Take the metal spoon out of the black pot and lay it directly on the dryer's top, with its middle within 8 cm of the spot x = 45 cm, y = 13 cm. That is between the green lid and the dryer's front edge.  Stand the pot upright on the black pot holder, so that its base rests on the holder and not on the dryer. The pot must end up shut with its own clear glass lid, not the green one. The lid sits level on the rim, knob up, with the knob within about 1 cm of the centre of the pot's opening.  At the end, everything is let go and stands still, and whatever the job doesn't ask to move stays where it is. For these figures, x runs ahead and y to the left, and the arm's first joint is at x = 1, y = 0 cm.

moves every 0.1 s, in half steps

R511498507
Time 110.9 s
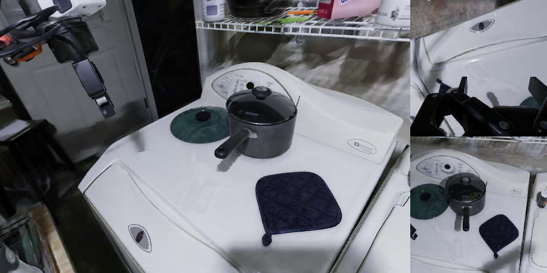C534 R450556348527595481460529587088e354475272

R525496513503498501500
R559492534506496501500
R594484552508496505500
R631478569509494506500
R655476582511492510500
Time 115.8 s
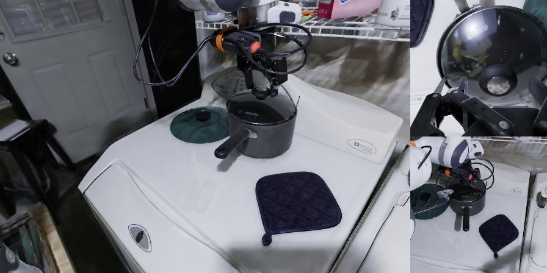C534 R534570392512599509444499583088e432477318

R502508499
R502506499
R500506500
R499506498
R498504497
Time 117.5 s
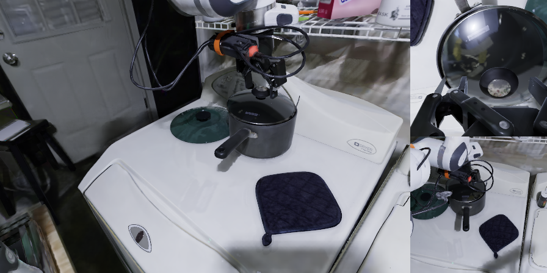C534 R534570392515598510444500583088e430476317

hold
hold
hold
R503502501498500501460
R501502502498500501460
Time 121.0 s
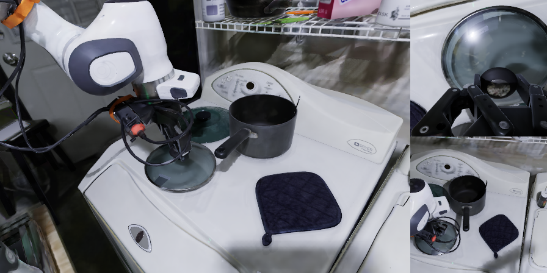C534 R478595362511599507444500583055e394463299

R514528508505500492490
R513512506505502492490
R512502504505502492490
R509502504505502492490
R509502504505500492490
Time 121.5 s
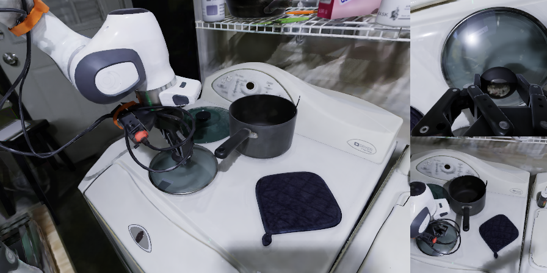C534 R479597363512599508444500583055e397463301

R508502502504500495490
R508502502504500495490
R506502501504500495490
R506502501504500495490
hold
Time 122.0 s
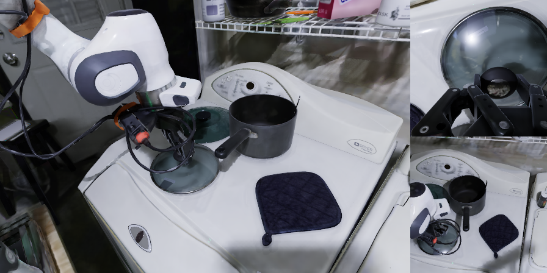C534 R480597364514599509444500583055e398463301

hold
R498502497
R497502495
R497502495
R495502496500500500526
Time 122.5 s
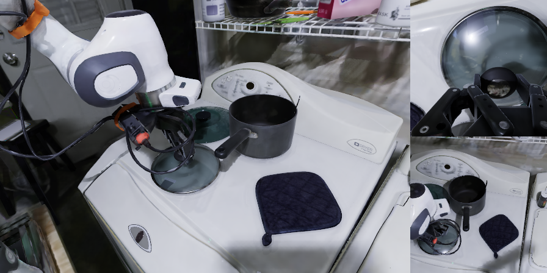C534 R480597364515598510444500583055e398463301

R495500496500500500526
R495500496498500501526
R498498497498500501518
R502480499499504498509
R502464499499506498500
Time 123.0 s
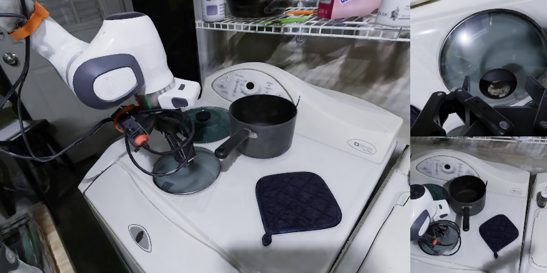C534 R480598363515598510444500583081e396463300

R503418501498514494500
R500376500497522492500
R499334498495530489500
R500306496496534486500
R521300499493544481465
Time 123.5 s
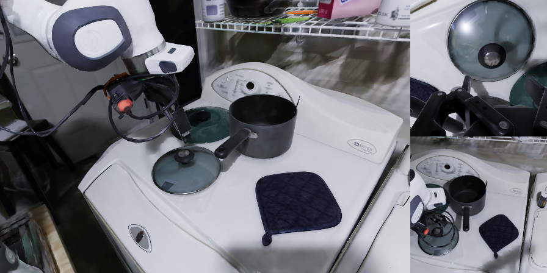C534 R482577365522597508457502590079e385463296

R542306502493552478465
R582344514492562476469
R617380528492568476479
R649430541492568479488
R671466553494568483500
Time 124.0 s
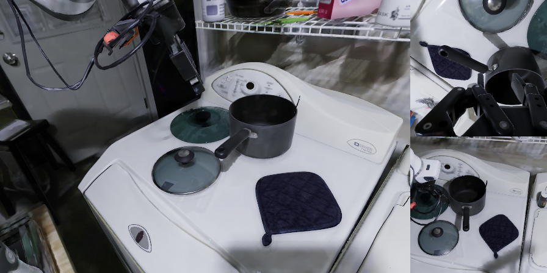C534 R498551368542591493494510599046e381464299

R684492564497566483500
R695504569498566485500
R692514568500562486500
R686520567500560486500
R658526556501548490500
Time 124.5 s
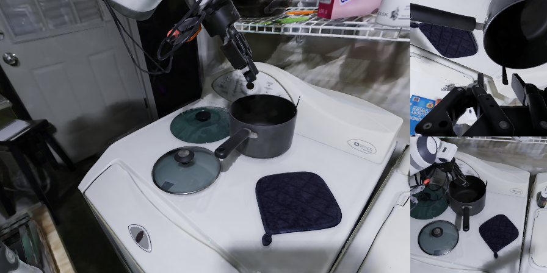C534 R529552376548584476531509595046e413467309

R629528547498538494500
R592524537499526498500
R567514524497520499500
R546504516496516498500
R531498509496512498500
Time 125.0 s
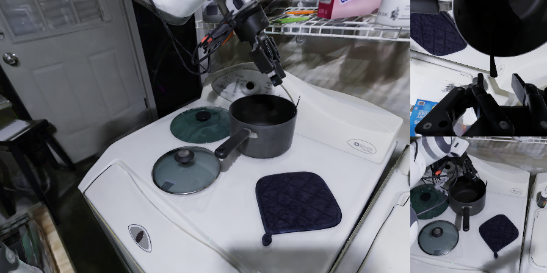C534 R544557382547584472542507590046e432476314

R519494504494510499500
R512494500494508499500
R508494497493508500500
R505494497494506502500
R505494497494506502500
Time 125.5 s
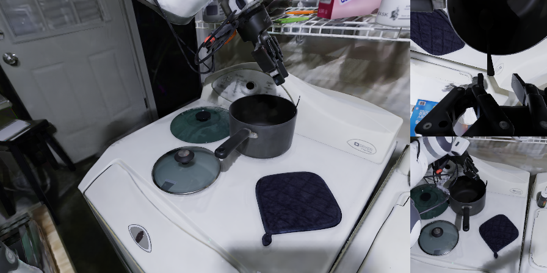C534 R545557383547584471544506590046e433478315

R505494497496506500500
R503496498496504500500
hold
hold
hold
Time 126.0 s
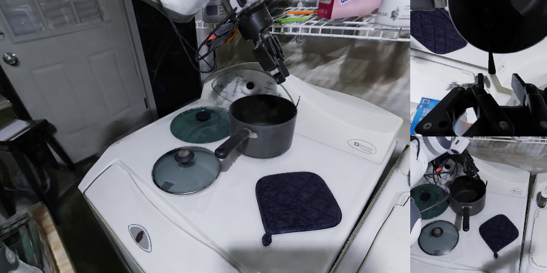C534 R546556382546583468546509589046e434479317

hold
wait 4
R504510495
R511522491
R524548482500496500500
R536570478
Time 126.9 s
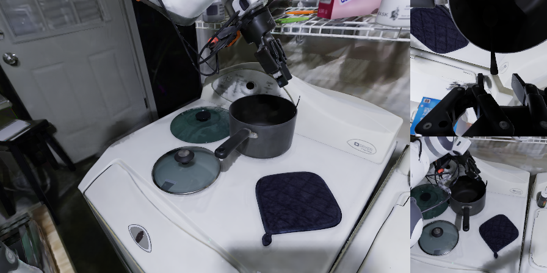C534 R547559380546583467546510588046e435480317

R538576478503494501500
R536574482506492501500
R528558487506492501500
R518542491504494500500
R510528496504494500500
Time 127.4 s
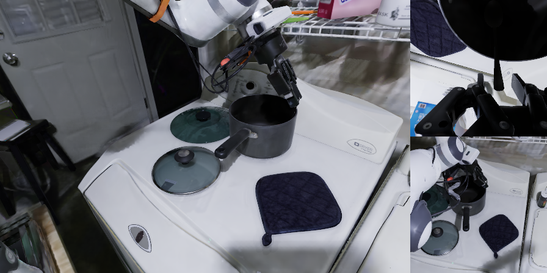C534 R553570376545583467545511589046e440483317

R506518501504494500500
R504512502506494498500
R501508502506494498500
R501508502504494500500
R500508500504494500500
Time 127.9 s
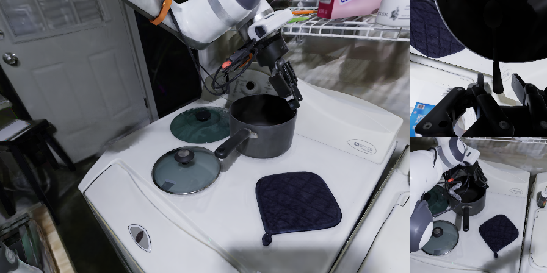C534 R554571377545583468544510589046e441484317

R500508500504494500500
R499506498
R498502497
R495496496
R494492499
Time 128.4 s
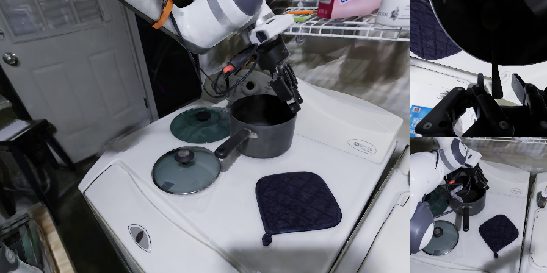C534 R555573377546584470543508590046e441484316

R494490499
R494492499
R496496500
hold
hold
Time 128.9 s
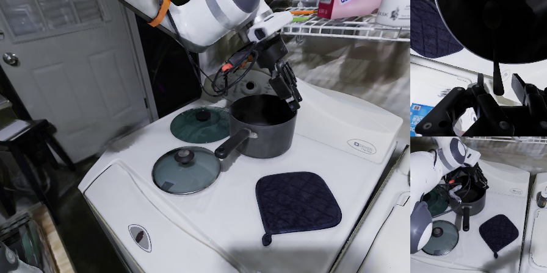C534 R554571376547583470542509590046e440483316

hold
hold
hold
R501500502500502500460
R501500502500502500460
R500500500500502500460
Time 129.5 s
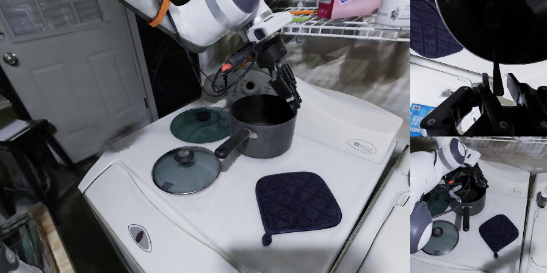C534 R554572377547583470542509590033e440483316

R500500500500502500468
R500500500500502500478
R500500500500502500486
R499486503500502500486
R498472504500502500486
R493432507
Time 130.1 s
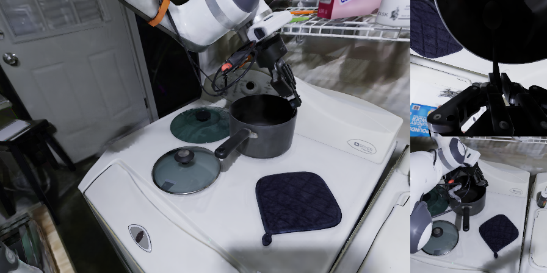C534 R554570377547583471542508590014e439482316

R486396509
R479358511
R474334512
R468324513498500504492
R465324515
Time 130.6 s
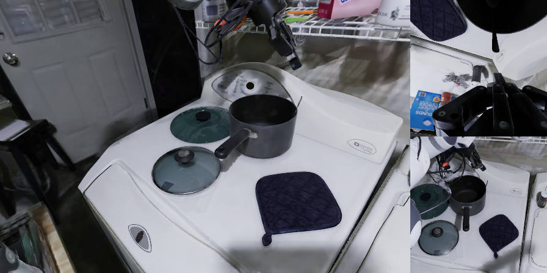C534 R551544379548583470543507590000e433478315

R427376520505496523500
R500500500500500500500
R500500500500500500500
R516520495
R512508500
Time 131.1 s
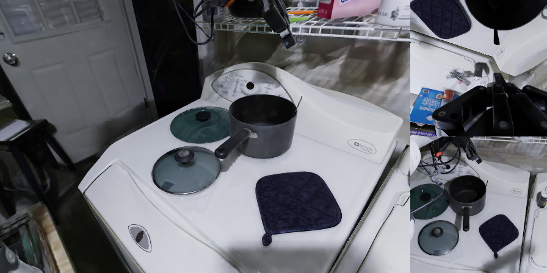C534 R546536380545584471542509590000e430475315

R509500504
R509498504
R510510505501500497540
R512520504501502494540
R514554508501502494540
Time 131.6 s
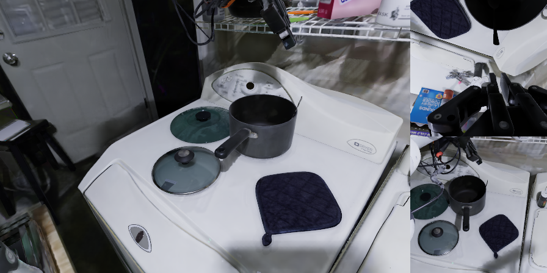C534 R547536380546584471542508590018e430476315

R517584508501502494532
R517602508501502494523
R517608508501504494514
R514590508501504494505
R513570509501502494500
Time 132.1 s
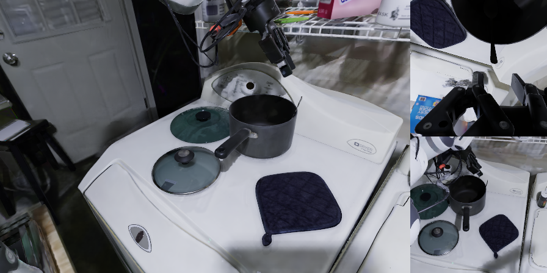C534 R548553381546584471543508590045e433478316

R510548508501502494500
R509532506501502494500
R508522505501502494500
R509518504
R508512502
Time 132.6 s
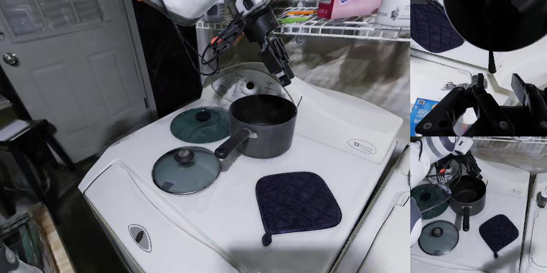C534 R549558382547583470544508590045e435479317

R508510502
R508508502
R507508503
R507508503
R506508501
